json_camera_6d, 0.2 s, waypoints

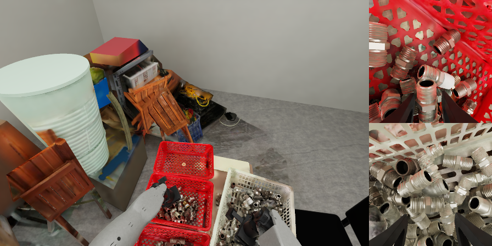R 235 484 783, -27 68 68, 59 -44 67, 53. L -46 393 944, 31 47 83, 85 -52 -2, 30. Base. Camera 968, 0 -75 -66
{"right": {"position": [0.235, 0.484, 0.783], "rotation": [-0.758, -0.587, 0.285, 0.594, -0.439, 0.674], "gripper": 0.053}, "left": {"position": [-0.046, 0.393, 0.944], "rotation": [-0.425, -0.708, 0.564, 0.851, -0.524, -0.017], "gripper": 0.030}, "base": [0.000, 0.000, 0.000]}

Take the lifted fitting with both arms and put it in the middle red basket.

{"right": {"position": [0.227, 0.493, 0.788], "rotation": [-0.760, -0.588, 0.277, 0.591, -0.450, 0.669], "gripper": 0.054}, "left": {"position": [-0.048, 0.394, 0.937], "rotation": [-0.421, -0.705, 0.570, 0.855, -0.519, -0.010], "gripper": 0.031}, "base": [0.000, 0.000, 0.000]}
